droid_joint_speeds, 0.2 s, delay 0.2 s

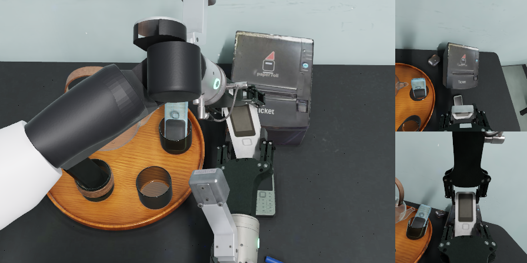R joints 13 12 -52 -88 1 13 -54, 527 -45 163, 100 -8 5, -9 -93 36, 50. L joints -73 19 67 -78 -138 35 65, 559 -29 215, 38 -37 -85, -9 -93 36, 51. Camera 96 16 848, 54 2 -84, 4 -100 0

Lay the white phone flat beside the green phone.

[-0.10, 0.02, 0.14, -0.32, 0.29, 0.40, 0.11, 0.87, -0.11, 0.19, -0.05, -0.31, -0.17, -0.04, 0.33, 0.08]
